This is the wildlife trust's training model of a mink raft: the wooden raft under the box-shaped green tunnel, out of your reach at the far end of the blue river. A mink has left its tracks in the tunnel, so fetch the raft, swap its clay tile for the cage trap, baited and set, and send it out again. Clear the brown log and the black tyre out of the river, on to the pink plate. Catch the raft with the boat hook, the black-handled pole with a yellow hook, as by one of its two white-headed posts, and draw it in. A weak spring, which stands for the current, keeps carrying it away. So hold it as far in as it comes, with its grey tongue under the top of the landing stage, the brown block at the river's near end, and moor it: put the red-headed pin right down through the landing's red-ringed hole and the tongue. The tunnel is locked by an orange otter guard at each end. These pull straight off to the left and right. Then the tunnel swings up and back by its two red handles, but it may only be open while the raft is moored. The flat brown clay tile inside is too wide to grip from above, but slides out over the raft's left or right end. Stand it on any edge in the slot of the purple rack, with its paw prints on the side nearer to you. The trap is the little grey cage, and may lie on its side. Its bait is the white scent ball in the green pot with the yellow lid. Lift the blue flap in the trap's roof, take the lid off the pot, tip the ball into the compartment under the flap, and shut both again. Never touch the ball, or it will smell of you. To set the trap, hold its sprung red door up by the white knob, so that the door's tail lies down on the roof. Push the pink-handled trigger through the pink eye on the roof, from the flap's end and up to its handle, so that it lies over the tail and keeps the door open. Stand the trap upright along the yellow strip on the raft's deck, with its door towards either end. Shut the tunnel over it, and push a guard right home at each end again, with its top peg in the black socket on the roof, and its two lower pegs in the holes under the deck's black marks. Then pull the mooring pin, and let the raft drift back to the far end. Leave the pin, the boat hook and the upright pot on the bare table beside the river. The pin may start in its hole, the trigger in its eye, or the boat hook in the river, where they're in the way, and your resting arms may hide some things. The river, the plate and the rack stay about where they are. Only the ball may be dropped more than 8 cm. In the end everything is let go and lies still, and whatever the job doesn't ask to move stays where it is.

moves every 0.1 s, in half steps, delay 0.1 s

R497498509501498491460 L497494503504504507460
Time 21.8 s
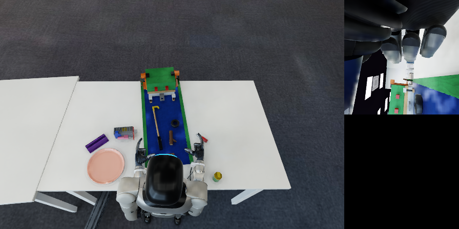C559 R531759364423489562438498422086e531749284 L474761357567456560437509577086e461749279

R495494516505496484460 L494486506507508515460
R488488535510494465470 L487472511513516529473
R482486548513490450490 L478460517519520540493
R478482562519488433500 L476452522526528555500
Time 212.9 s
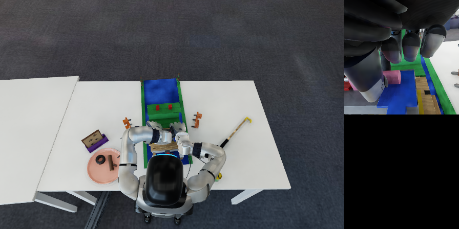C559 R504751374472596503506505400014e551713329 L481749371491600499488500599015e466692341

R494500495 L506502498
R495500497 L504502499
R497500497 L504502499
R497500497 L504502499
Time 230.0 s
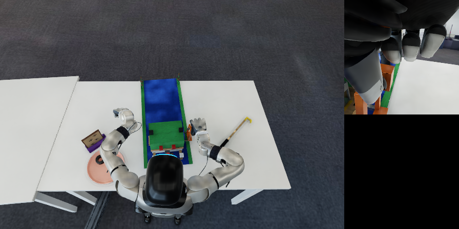C559 R532744376492598516510517402017e566703317 L442747390512599494454511588027e440707334

L495490504
L497494503
L498496501
hold
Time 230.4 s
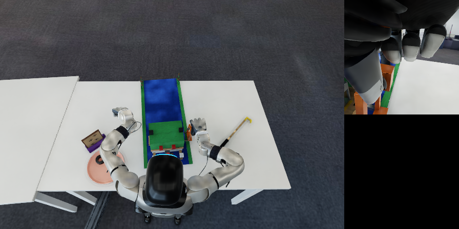C559 R532744376492598516510517402017e566703317 L441746390511599496453509588027e439707334

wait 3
R496500499499498498490 L500506500
R493500498497496497490 L500512500
R491498497495496497490 L501524502498498501500
R489496497495494497490 L502536499496496501500
R491498497 L499538498
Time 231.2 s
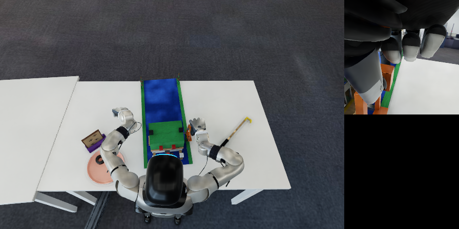C559 R531744376493599514512514402017e566702317 L441749391511599496452509587028e440709334

R495498497 L499536498
L501524497
L503514497
L503510497
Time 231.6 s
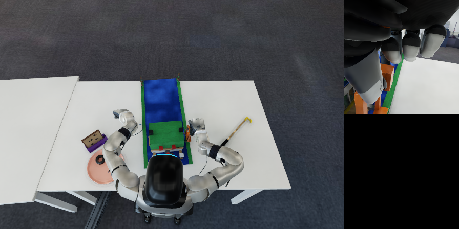C559 R530744376493599513513514402017e566702317 L441752391510599496451508587028e441711335

L503510497
L503510497
L505510496
L503508497
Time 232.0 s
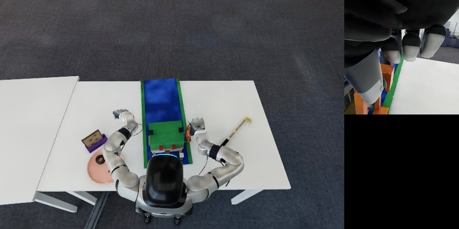C559 R530744376493599513513514402017e566702317 L441753391510599496451508587028e441711335

L501504497
hold
hold
hold
R493500498501498502490 L500500500500500500470
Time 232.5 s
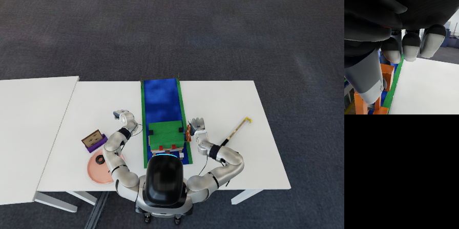C559 R530744376493599513513514402017e566702317 L441753391511599495451509587028e442711335

R488500495502496506490 L500500500500500500470
R482500495502498506490 L500500500500500500486
R478500496 L500500500500500500486
R476500497 L500500500500500500486
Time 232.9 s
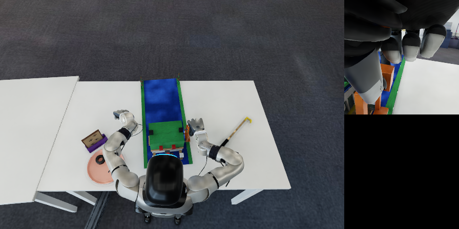C559 R528744375492599514514515402017e565702318 L441753391511599495451509587017e442711335

R474500498500498500490
R472500496499498498490
R470500497499498496490
R480500496
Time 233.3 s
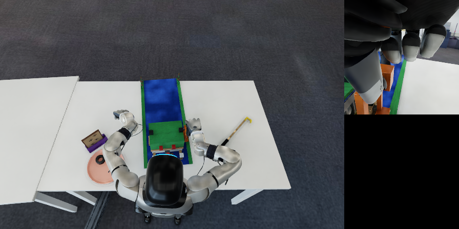C559 R523744375493599514515515402017e563703320 L441753391511599495451509587017e442711335

R493502498
hold
hold
hold
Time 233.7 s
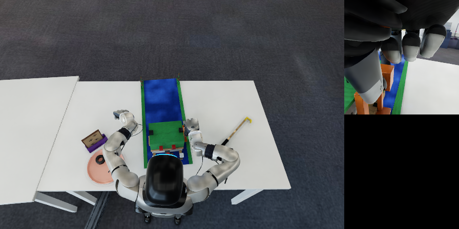C559 R523744375493599514514514402017e562703322 L441753391511599495451509587017e441711335

R493500498 L501490497
R489500499 L505480496500502500490
R491500499 L506460494502504499490
R493500498 L511446496504508501490
R493500498 L519442488504512501490
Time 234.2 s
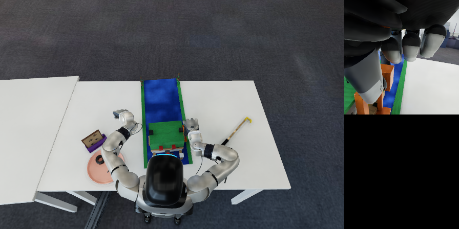C559 R523744375494599513513514402017e562703322 L442748389512599495453510587017e439708334

R493500498 L529444478504516501490
R493500498 L536448468504522501490
R493500498 L545452463504526501490
R493500498 L549472455504528499490
